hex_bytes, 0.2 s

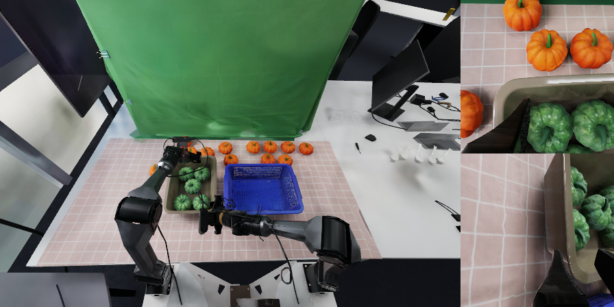R -68 746 283, -51 74 44, -2 -52 86, 41. L -190 722 543, 2 84 55, 100 -1 -1, 94. Camera 852, 2 78 62, 100 -3 0

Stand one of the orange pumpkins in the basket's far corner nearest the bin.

7F080973481A7F784393B8ED7B686582283F7D90BB
